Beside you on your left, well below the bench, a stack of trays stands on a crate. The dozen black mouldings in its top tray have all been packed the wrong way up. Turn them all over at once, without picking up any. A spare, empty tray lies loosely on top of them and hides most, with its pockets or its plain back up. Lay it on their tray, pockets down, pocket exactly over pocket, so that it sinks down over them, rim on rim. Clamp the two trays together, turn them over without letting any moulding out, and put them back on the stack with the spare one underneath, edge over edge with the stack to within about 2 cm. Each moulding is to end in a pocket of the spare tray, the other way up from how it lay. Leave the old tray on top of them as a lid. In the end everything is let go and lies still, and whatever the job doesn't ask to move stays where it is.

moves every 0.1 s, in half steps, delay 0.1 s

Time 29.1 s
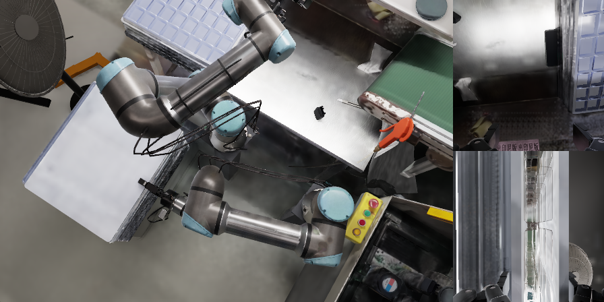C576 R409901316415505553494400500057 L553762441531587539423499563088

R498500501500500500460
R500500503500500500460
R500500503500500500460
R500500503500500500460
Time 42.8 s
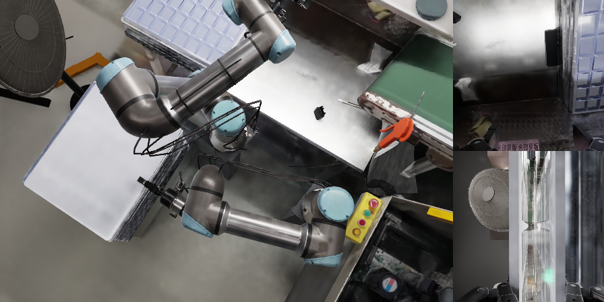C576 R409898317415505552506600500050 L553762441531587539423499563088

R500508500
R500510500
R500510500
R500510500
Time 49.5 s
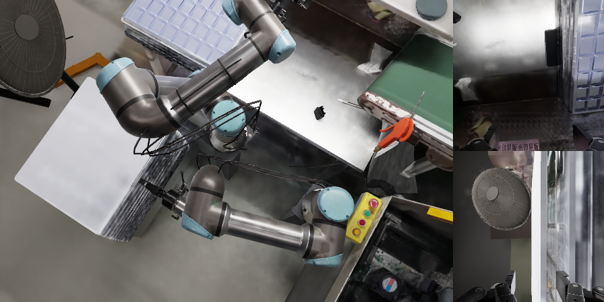C576 R412888313415505552506600500063 L553762441531587539423499563088

R508450491500500500525
R505474496500500500518
R502486499500500500511
R502490499
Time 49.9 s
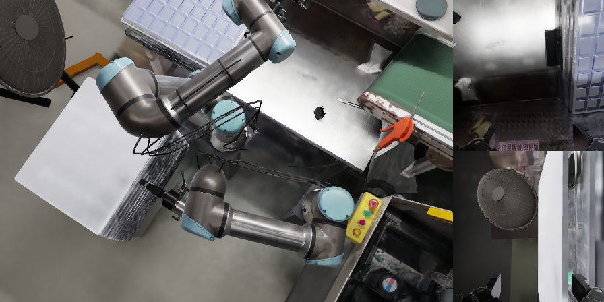C576 R413882312415505552507600500088 L553762441531587539423499563088

R499494498
hold
hold
hold
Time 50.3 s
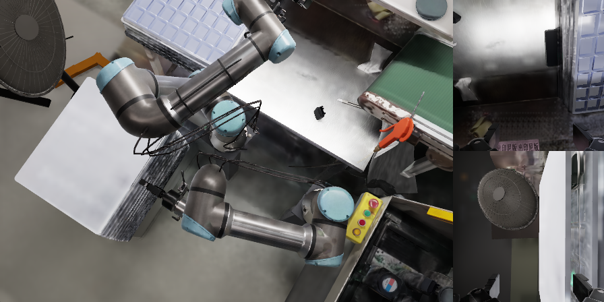C576 R413881312415505552506600500088 L553762441531587539423499563088

hold
hold
hold
hold
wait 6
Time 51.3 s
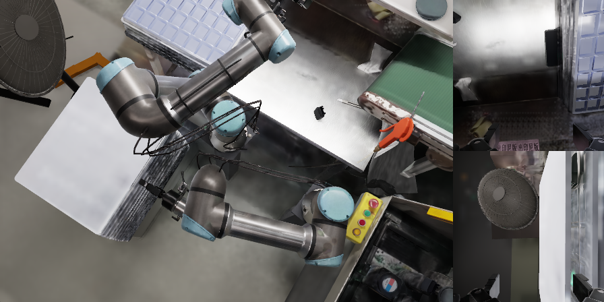C576 R413882312415505552506600500088 L553762441531587539423499563088

hold
hold
hold
hold
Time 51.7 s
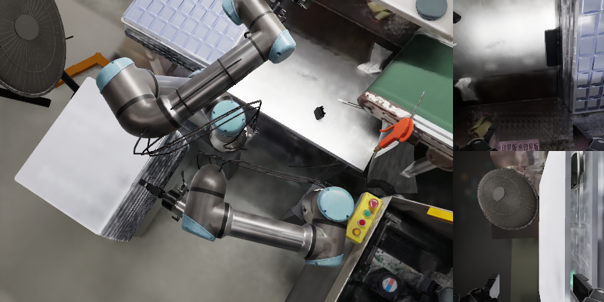C576 R413882312415505552506600500088 L553762441531587539423499563088

done
